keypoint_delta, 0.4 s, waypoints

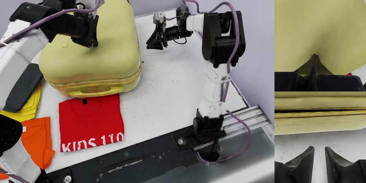R 49 629 616, -95 30 3, 1 -8 100, 19. L -150 466 466, 36 72 60, 88 -5 -46, 0. Camera 719, -1 87 49, 100 1 0

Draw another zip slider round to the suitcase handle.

R525477425500499501500502492 L501511514494490515493488514
